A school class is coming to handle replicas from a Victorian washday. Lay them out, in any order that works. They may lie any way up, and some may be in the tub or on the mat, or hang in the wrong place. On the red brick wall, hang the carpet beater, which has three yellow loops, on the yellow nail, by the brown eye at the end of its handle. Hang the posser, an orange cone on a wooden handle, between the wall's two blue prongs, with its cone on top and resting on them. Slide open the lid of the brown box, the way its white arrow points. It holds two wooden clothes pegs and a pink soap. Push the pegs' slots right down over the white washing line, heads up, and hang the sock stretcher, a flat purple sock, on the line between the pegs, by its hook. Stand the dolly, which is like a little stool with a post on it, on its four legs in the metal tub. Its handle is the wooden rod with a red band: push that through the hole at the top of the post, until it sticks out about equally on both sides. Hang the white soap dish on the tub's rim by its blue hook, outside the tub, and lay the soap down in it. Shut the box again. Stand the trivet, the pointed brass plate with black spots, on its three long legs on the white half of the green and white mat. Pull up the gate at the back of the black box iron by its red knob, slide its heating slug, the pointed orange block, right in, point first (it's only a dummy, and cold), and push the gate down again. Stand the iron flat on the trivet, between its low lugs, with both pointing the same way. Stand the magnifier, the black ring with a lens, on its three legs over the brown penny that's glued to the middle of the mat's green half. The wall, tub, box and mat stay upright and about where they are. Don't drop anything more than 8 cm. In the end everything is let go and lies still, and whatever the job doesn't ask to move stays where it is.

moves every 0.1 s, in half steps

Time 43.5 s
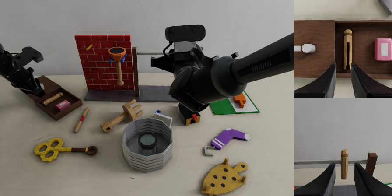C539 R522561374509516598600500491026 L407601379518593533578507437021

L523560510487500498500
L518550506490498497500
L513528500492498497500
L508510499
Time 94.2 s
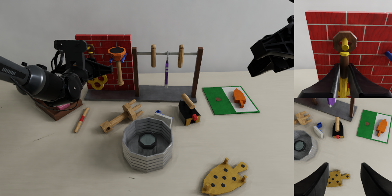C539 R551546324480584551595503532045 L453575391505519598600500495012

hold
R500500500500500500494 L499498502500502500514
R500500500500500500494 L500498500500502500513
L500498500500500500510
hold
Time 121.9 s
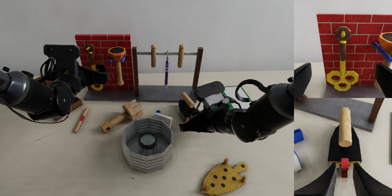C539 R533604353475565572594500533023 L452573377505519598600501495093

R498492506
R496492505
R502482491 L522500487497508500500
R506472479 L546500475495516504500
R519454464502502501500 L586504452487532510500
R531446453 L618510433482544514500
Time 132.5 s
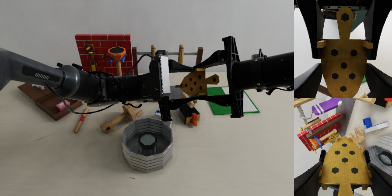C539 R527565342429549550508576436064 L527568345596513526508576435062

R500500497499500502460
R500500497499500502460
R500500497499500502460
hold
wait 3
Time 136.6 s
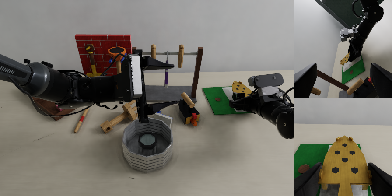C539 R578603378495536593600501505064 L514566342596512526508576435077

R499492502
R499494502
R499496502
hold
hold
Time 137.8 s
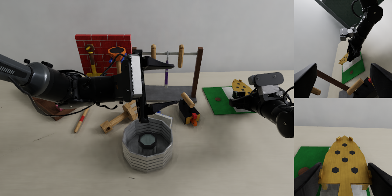C539 R578602379495534594600500506064 L514566342596512526508576435077

R500522497
R500524497
R501524498
R501524498
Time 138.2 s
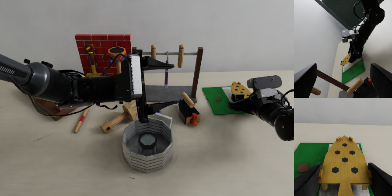C539 R578604379494534594600500506064 L514566342596512526508576435077

R501518498
R500512500
R500508500
R501508498
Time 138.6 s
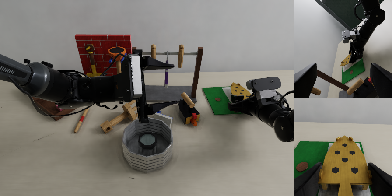C539 R578605379494534594600500506064 L514566342596512526508576435077

R501510498
R501510498
R501508498
R501504498
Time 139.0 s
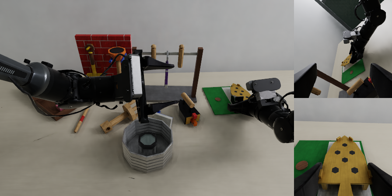C539 R578606379494534594600501506064 L514566342596512526508576435077

hold
hold
R500502500499500502514
R500502500499500502513
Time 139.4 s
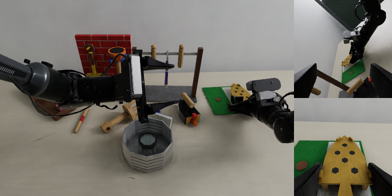C539 R578605379494534594600501506070 L514566342596512526508576435077

R498502499499500502510
R498506496
R499508494
R501508496
R501502476 L493496510500496500500
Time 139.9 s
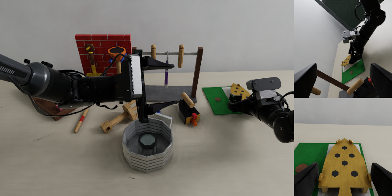C539 R578605379494533594600501506075 L514566342596512526508576435077

R501494456 L484490518502490501500
R502484434495500496500 L476482529500484503500
R505474424498500493500 L467480538499478504500
R491460446483496470500 L455474549498470503500
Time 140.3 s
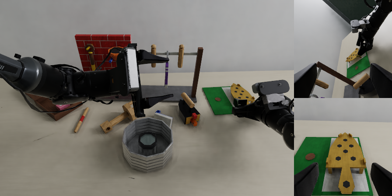C539 R578601370495536593600499506075 L510563345594513533511577437077

R479450472470492447500 L445470556496466502500
R447448477455482441500 L435466559493462502500
R416452469447474445500 L427464560493460502500
R382460451444460458500 L422464557492458501500
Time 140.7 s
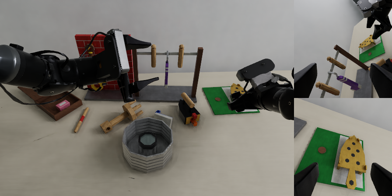C539 R569591366499556583594471520075 L500556354585515550522577440077

R358466436444450471500 L419466551492458501500
R346478419448442483500 L415466546490458500500
R343484412451436488500 L412466544490458500500
R341490405458430496500 L411468538490460497500
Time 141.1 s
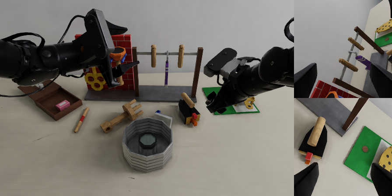C539 R544586354483577561578473557075 L486550361572517567534576444077

R339492401460428503500 L409470534490460497500
R343498396465426506500 L418476526488464496500
R345500390466426509500 L426480519488468496500
R361510398470432510500 L440486513491474496500
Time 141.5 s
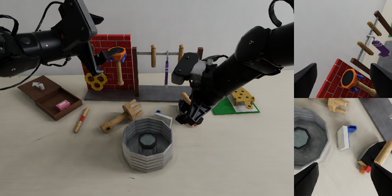C539 R519584338460585534549489586075 L474545364559519578544574449077

R375522406473438510500 L451490508492478497500
R409532434481456506500 L462494507492482497500
R438534459486472505500 L468496506494486498500
R467524478493486502500 L478498506497490498500
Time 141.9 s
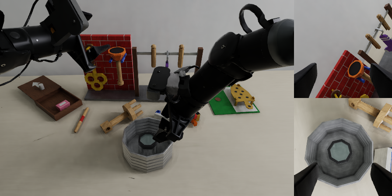C539 R505588329451586516528499596075 L468543365553520582549572451077

R484512488496492502500 L486502505497494498500
R490506493 L492502504
R495506494 L495502504
R495506494 L495504504
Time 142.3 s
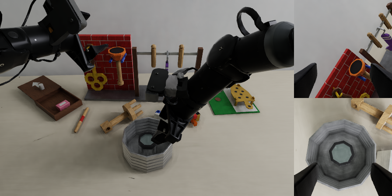C539 R504589328451586515527499596075 L467543365552520583550572451077

R495506494 L496502502
R496504495 L496502502
R497502498
hold
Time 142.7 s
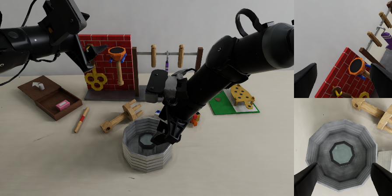C539 R504589328450586514527499596075 L467543365551521583550571451077

hold
hold
hold
hold
hold
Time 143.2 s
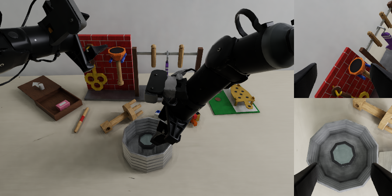C539 R504589328450586514526500597075 L467543365551521583551571451077

R496510502498484499490
R494520505500466497490
R481538506500462497495
R474552505501466498500
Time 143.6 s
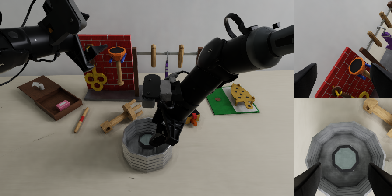C539 R501592328450586506512500599066 L467543365551521583551571451077

R472554507501480498500
R472552504500490500500
R480530503
R491514506
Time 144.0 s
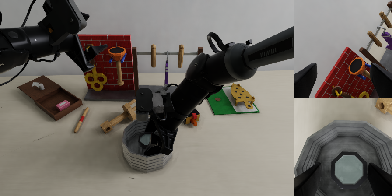C539 R497601328450586499502502600066 L467543365551521583551571451077

R497502508
R500498507
R502498507
R502500507
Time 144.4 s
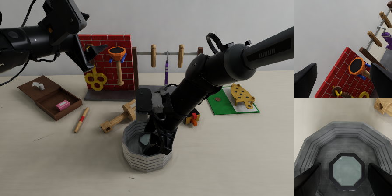C539 R497601328449586500503501600066 L467543365551521583551571451077

R501498506
hold
hold
hold
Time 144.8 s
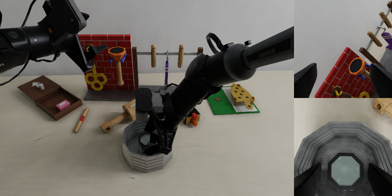C539 R497601329449586501503500600066 L467543365551521583551571451077

R500500500500502500460
R500500500500502500460
R500500500500502500460
R501500498500500500460
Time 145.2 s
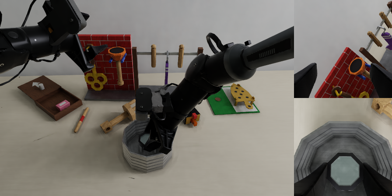C539 R497601329449586502503500600048 L467543365551521583551571451077

R501500498498500499460
R501500498498500499460
R502472497
R502446497
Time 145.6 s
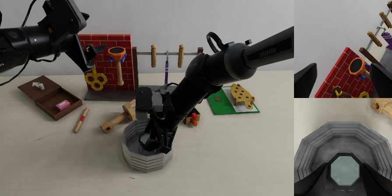C539 R497601329450586502504501600048 L467543365551521583551571451077

R512402504500502503490
R520372513502504504490
R566382539503518502490
R609404565503532502490
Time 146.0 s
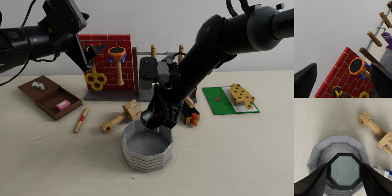C539 R501581333447585506509499600048 L467543365551521583551571451077

R644442578501546498490
R658468579500550497490
R657500581495552496490
R656520582491552496490
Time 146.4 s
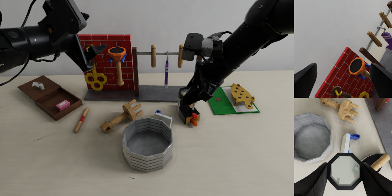C539 R523576345451585518534499594048 L467543365551521583551571451077

R641542596491548496490
R629558607492542494490
R614562621495534496490
R604560631500530497490
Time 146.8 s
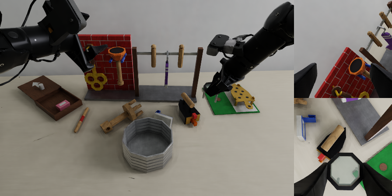C539 R544584362458587526556502583048 L467543365551521583551571451077

R591554621503524500490
R581550609504518498490
R554546568503510500490
R535542536
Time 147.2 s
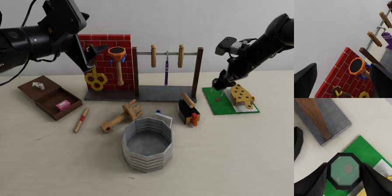C539 R557594382462586533566500575048 L467543365551521583551571451077

R518528513
R509512504
R508500503
R506498505
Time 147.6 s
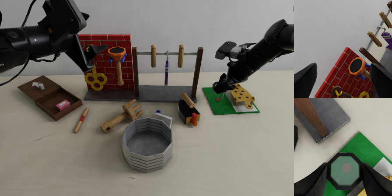C539 R558597382462587532566501575048 L467543365551521583551571451077

R506498505
R508496503
R506498502
R504500501
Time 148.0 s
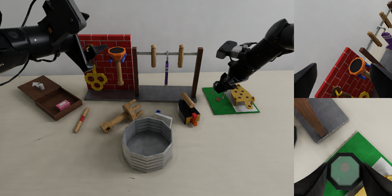C539 R558597383462587533566500575048 L467543365551521583551571451077

hold
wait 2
R500510500
R500516500
R500520500
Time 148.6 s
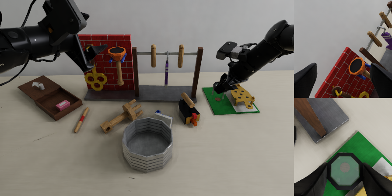C539 R558598383462587533566501575048 L467543365551521583551571451077

R502520501
R503520500
R501524498
R501526498
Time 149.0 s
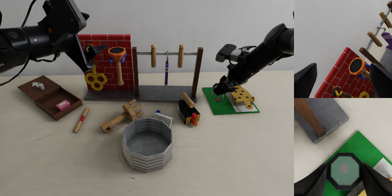C539 R558600383462586533566500575048 L467543365551521583551571451077

R501520498
R502514497
R502508497
R502508497
R501506498
R501506498
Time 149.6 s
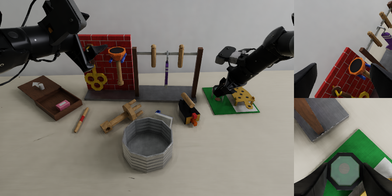C539 R558602383462586533566500575048 L467543365551521583551571451077

R500506497
R500504497
hold
hold
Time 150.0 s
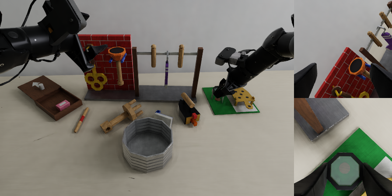C539 R559602383462586533566500575048 L467543365551521583551571451077

hold
R500500500500500500514
R500500500501500498513
R500500500500500500511
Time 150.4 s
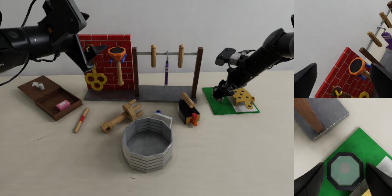C539 R559603383462587533566501575059 L467543365551521583551571451077

hold
R499496502
R499496502
R508478493
R515460486
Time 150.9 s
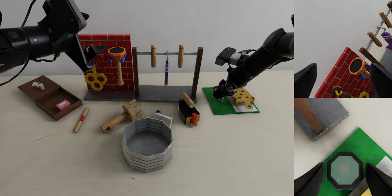C539 R559602383462586533566500575059 L467543365551521583551571451077

R518436469498504499500
R522422454494508498500
R472434431489530494500
R425448416484552491500
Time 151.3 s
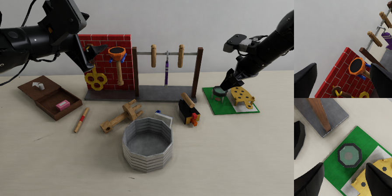C539 R559589375468588535574501568059 L467543365551521583551571451077

R385468413492562494500
R364476418501562498500
R377488435511552506500
R390496450514542511500
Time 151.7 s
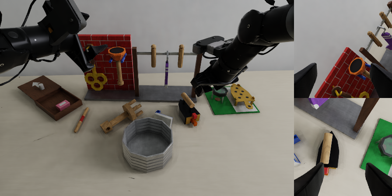C539 R538585361482589541591500541059 L467543365551521583551571451077

R426510479513526510500
R456520499510514507500
R482516507506506502500
R494514505
